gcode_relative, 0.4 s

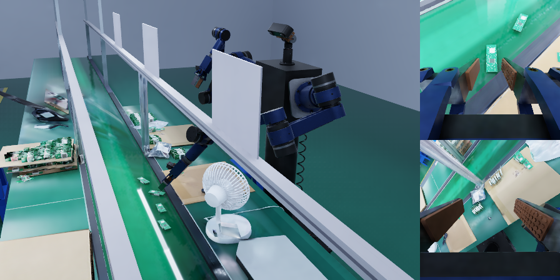R 235 -504 331, 56 2 -83, -54 -75 -38, 75. L 567 69 39, 48 -43 -77, -67 -75 1, 37. Camera 941 1675 846, -32 -88 -34, -94 34 0

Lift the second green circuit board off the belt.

T2 G91 G1 X3.0 Y-3.4 Z-9.4 A0.0 B0.0 C0.0 S38.2
